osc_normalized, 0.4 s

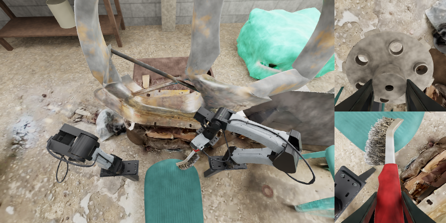R 78 -145 636, -19 22 -96, 76 65 0, 31. L 89 540 498, 4 9 -99, 99 -15 2, 42. Camera -160 48 1379, 52 -3 -86, -5 -100 0

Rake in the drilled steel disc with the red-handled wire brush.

[0.090, -0.211, 0.057, -0.051, -0.100, -0.253, 1.00, 0.075, -0.151, 0.326, 0.029, -0.018, -0.094, 1.00]
